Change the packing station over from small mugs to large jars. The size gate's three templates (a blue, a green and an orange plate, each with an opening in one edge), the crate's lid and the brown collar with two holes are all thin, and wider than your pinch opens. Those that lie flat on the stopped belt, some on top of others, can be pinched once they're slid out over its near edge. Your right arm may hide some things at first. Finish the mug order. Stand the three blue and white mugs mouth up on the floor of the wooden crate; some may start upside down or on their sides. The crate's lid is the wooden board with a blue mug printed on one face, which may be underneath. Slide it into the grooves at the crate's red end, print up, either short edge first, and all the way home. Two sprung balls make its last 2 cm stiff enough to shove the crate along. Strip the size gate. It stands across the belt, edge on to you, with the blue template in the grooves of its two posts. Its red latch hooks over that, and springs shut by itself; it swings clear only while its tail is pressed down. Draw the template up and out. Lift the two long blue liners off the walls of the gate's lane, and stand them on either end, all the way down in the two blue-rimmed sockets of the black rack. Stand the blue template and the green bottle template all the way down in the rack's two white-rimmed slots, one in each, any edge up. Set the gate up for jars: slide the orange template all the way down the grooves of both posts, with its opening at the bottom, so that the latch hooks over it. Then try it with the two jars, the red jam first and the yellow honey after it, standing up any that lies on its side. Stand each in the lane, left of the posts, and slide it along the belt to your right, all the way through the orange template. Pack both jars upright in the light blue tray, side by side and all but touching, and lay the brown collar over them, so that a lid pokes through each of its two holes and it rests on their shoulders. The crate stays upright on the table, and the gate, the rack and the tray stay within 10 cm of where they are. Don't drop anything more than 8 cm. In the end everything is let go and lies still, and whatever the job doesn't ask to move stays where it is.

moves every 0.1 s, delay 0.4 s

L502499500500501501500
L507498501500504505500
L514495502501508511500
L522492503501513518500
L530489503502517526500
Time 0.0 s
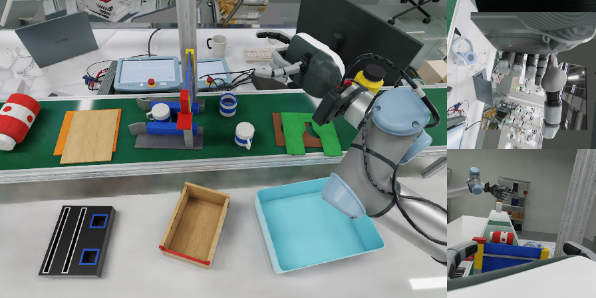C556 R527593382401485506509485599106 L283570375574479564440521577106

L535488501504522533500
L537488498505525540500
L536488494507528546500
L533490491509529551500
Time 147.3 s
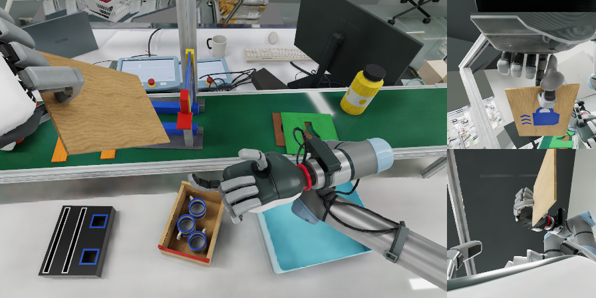C556 R502599307435424496424565494098 L454558305535574557580444523003

L506617504492489533500
L502627491493491540500
L500600488495495533500
L497601476496498538500
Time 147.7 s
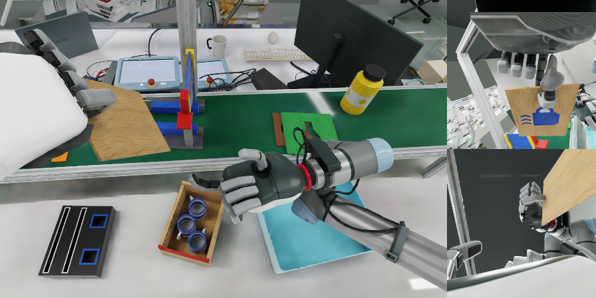C556 R502599307435424496424565494098 L456573311522580556582454533003

L493600465498503543500
L490604452500508551500
L489601441503515557500
L489590432506521561500
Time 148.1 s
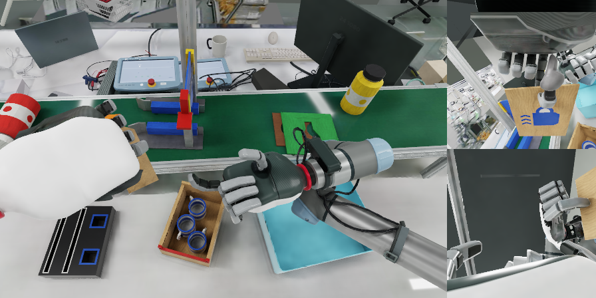C556 R502599307435424496424565494098 L457600311494585552588481543003

L492574427509528562500
L498555426512534561500
L505538427515539558500
L513522430516542553500
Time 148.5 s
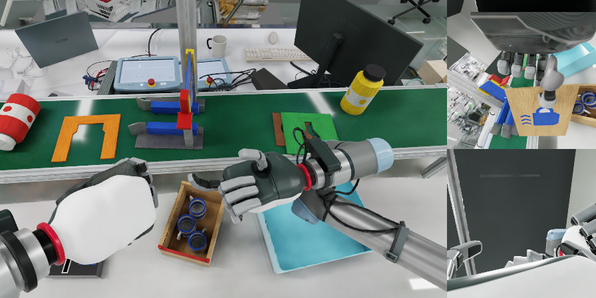C556 R502599307435424496424565494098 L454625301463577552591517539003

L521510433517543547500
L527501437517543541500
L531495443516540535500
L531491449515536529500
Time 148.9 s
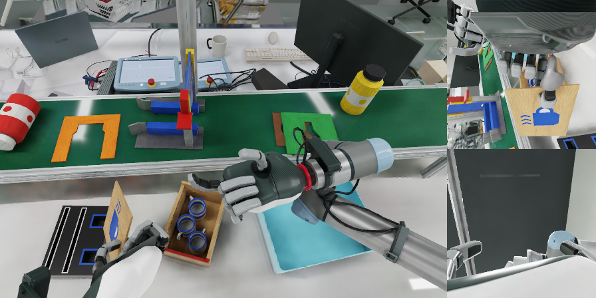C556 R502599307435424496424565494098 L453642282447543573576563518003

L528490458512530522500
L522492469509522515500
L515494479506514509500
L509497488503508505500
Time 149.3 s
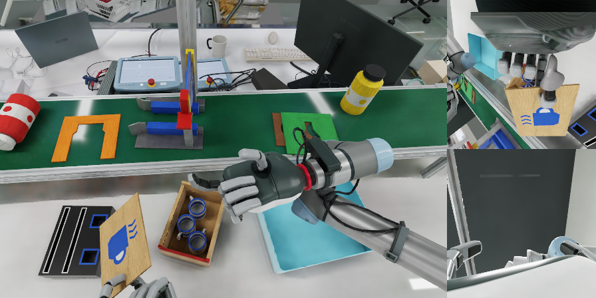C556 R502599307435424496424565494098 L458642269463519591557582506003

L505498493502504503500
L502499497
L501499498
hold
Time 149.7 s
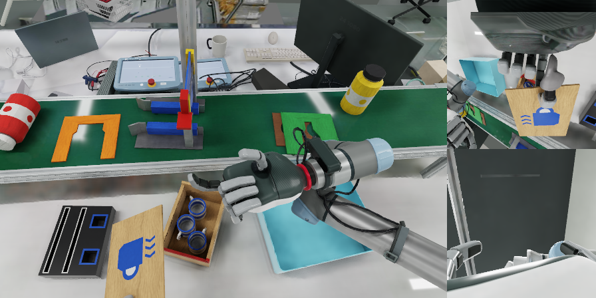C556 R502599307435424496424565494098 L463640260481506598545589503003

hold
hold
hold
L503509496501502502500
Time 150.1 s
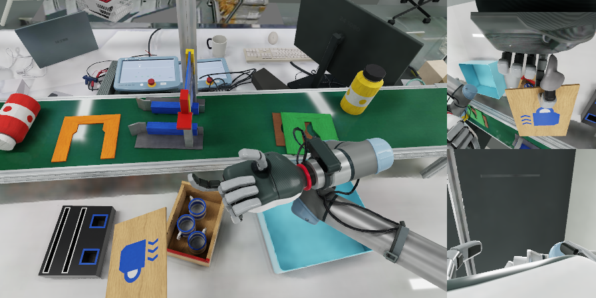C556 R502599307435424496424565494098 L464640259483505598543590503003

L510533486504509509500
L517567473507518519500
L520602462510527528500
L516627456512532534500
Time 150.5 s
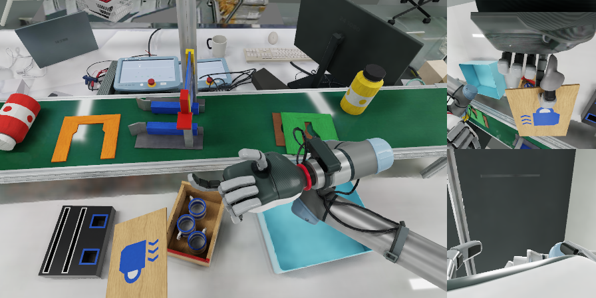C556 R502599307435424496424565494098 L464640259483505598543590503003

L510606465509526528500
L503605469508525527500
L498585477506519522500
L497561484504514516500
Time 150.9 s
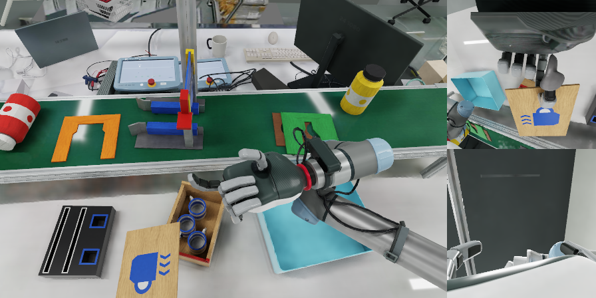C556 R502599307435424496424565494098 L468653253495498600532595503003

L497540491503509510500
L497522495502505505500
L498512498501502503500
L498506499
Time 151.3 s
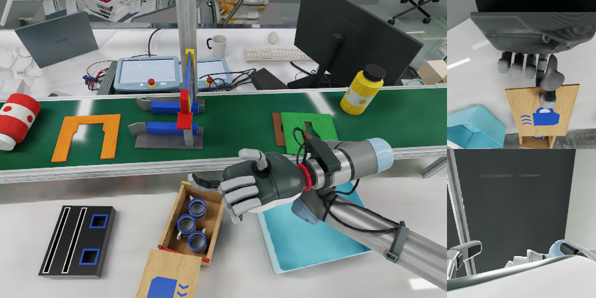C556 R502599307435424496424565494098 L470678245518492598511599506003

L499504500
L499502500
hold
hold
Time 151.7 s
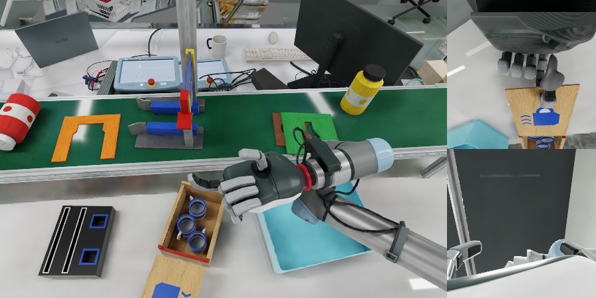C556 R502599307435424496424565494098 L469685243524492597505600508003

hold
hold
hold
R499500501
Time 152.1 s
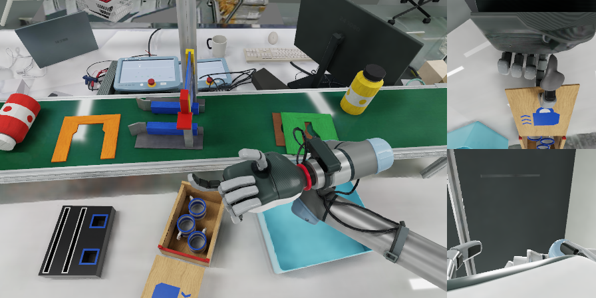C556 R502599307435424496424565494098 L469686243524491597504600508003

R496501503501501499500
R492502506501502497500
R486505509502504495500
R480507512503506493500
R476509516505507491500
R472513519506508489500
R470517522507509487500
R468521525507510484500
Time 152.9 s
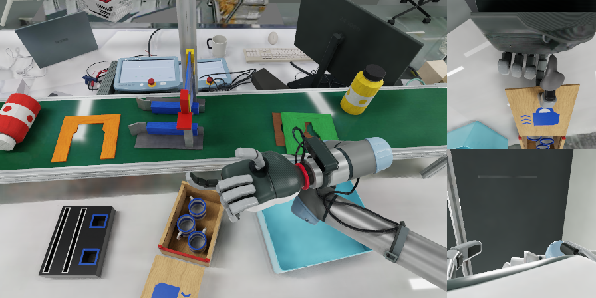C556 R500600308434425497425566496098 L469686243524492597504600508003

R468526526508510482500
R469531527508510480500
R472535528509510479500
R476540527509509477500
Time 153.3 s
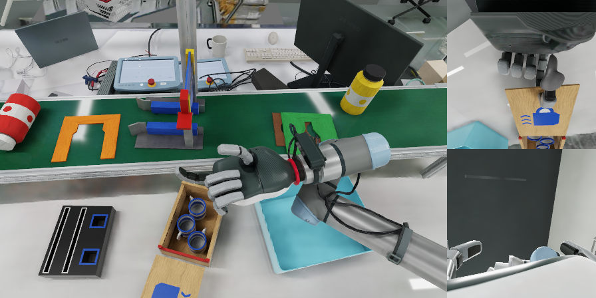C556 R493603313426433498433574505098 L469686243524492597504600508003

R481544526508508476500
R486547523508506475500
R492550520507505474500
R498551517506504474500
